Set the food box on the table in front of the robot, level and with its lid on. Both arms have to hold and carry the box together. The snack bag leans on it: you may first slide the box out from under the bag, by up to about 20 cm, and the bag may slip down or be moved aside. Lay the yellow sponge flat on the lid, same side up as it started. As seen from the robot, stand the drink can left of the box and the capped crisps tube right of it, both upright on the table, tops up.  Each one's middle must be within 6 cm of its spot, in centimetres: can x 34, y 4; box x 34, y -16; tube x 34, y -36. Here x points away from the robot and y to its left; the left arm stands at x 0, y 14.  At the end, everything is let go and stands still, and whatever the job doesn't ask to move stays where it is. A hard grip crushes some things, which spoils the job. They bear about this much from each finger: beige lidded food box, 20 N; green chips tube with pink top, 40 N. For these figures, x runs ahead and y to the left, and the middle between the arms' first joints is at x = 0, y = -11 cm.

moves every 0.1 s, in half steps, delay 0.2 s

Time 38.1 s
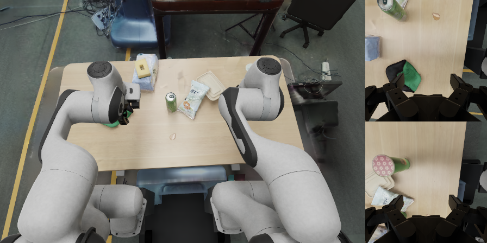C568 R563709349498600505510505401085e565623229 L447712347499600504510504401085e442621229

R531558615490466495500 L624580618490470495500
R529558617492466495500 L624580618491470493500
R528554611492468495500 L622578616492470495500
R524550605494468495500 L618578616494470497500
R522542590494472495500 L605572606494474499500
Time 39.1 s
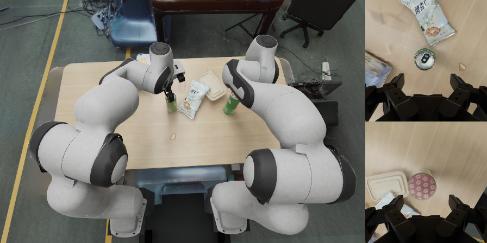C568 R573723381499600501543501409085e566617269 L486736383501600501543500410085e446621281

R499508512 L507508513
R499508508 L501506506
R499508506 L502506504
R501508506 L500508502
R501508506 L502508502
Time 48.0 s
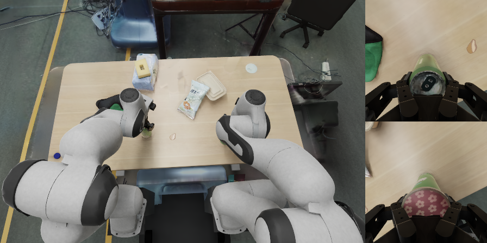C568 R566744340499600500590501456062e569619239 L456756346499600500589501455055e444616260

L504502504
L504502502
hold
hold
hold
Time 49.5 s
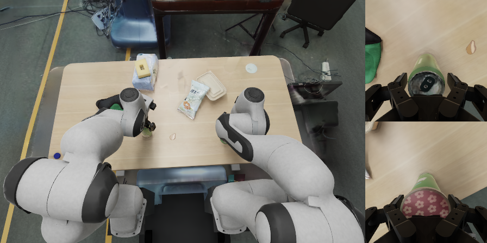C568 R566745341500600499589499455083e570619241 L456757346500600500589500455080e444616261

L498494502
L498496500
L498496498
L498496498
L498496498
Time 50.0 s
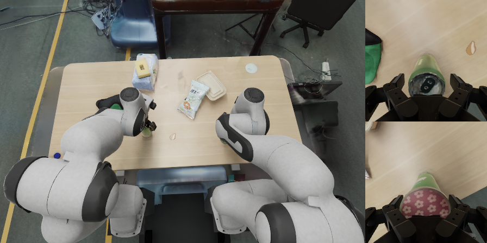C568 R566745341500600499590499455085e570619240 L456757347500600500589500455085e444616260

L498496498
R500476502 L498478498
R500454502 L498458498
R500422500 L498430498
R500398500 L496406498
R494376526503494506500 L510380501504496498500
R490366547507486511500 L526364504505492494500
R477402594508470519500 L569384518505480484500
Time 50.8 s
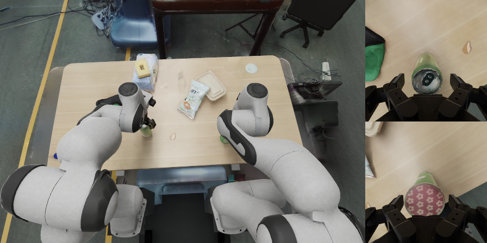C568 R567735341500600499589499455085e571620236 L456749348500600498589499455085e444616256

R464444631509458529500 L606410530504468476500
R455492658507450535500 L635454541503460470500
R457528679505448537500 L650490546497454468500
R462550695503448532500 L658512553495452467500
R465558704503448528500 L659524561495450467500
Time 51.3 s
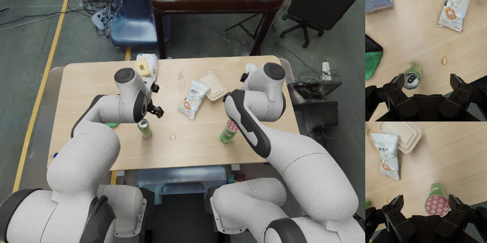C568 R563717357487599510595516474085e574621238 L471729353515599503594487468085e444617246

R466560708508446527500 L660534567495450467500
R468558708510446525500 L660536569495448465500
R469564702512444527500 L658544569495448465500
R469568698512444527500 L656548569495448465500
R470580694513444529500 L652558567495448465500
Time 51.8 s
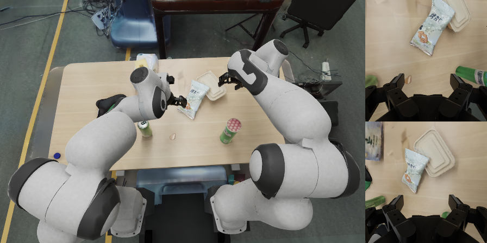C568 R557724392461592507592539510085e568620279 L503731364538592511592462499085e447617261

R472590692513444529500 L652566567495448463500
R472602686515444532500 L649578564495450463500
R471612684515444534500 L645588564495452465500
R470610670515448534500 L629588560497458472500
R469604656515452532500 L613584559496462476500
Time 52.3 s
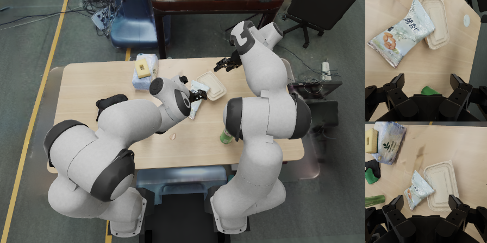C568 R553734419446584500577550539085e561635311 L527739373554581524577442525085e453621280

R473578614512466523500 L576562549497474486500
R474558588510474519500 L554548543499480490500
R473542570508478517500 L541538536499482494500
R473524550509484515500 L526524523500488498500
R479518536507488513500 L515518511500492502500
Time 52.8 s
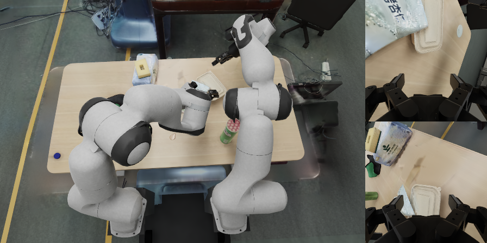C568 R551749440436576490559557557085e567663334 L545750381561572534559430541085e461632299

R484518525505492511500 L508514505499496506500
R485516515503494510500 L500514500499498506500
R483516512503496510500 L498514500499498506500
R483516510503496510500 L498514500499498506500
R485518509503496508500 L500514500499498506500
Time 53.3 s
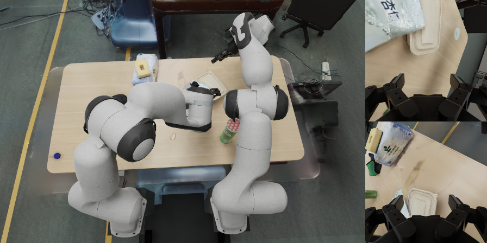C568 R550749443435575489556557560085e569670337 L547751383562570535557429542085e462635302

R491514507504498504500 L502510498
R496508504 L502506500
hold
R500494500
R502492500 L498498502
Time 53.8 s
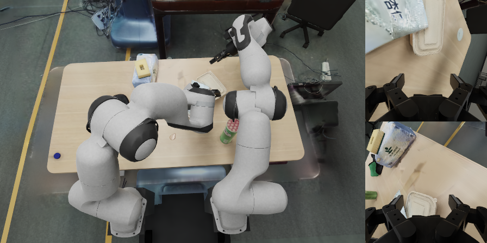C568 R548752444433573489553558562085e570674338 L547753382559572535559431542085e464635302

R502494500
R502496498
hold
hold
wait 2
R500500496
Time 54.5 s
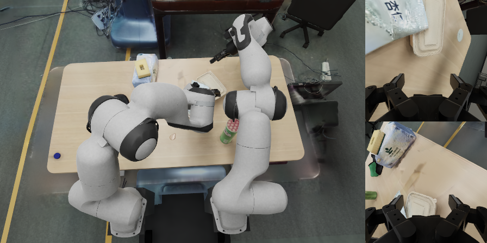C568 R548751445433573489553558562085e570674338 L547753383559572536559431543085e464636302

R500502496
R498502496
R498502496
hold
hold
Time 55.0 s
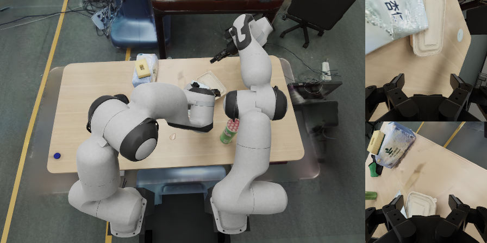C568 R548751444433573490553558562085e570673338 L547753383559572536559431543085e464636302

hold
hold
hold
hold
hold
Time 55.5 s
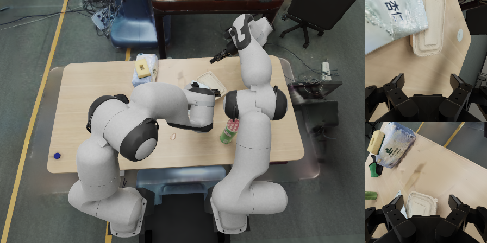C568 R548751444433573489553558562085e569672338 L547753383559572536559431543085e464636302

hold
hold
R492512497498500500460 L510510505500500500460
R482524496498500500460 L519520510500500500460
R465544493500500500460 L536540519500500500460
R451560489500500500460 L551560533500500500460
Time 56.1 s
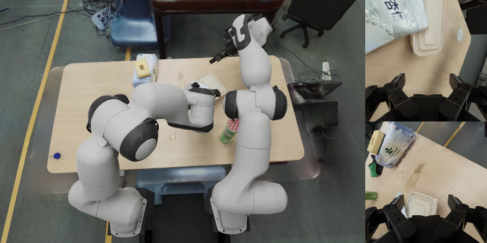C568 R547752444433573489553558562066e568672338 L548753382559572536559431542067e465637303

R437570488500500500460 L560580544500500500460
R433572486500500502469 L566592550500500502469
R435568490500500502484 L563594552500498502484
R440564492 L559590554
R456552496 L543572552
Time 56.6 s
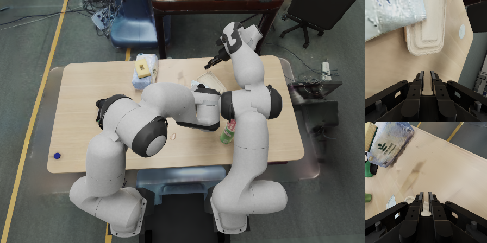C568 R537764441434574489553557562010e564673338 L557762386560572535559431542010e471644308

R470542497 L530556549
R486526495 L512538547
R499516492 L500524544
R505508490 L490516541
R507502489500502504500 L484512541
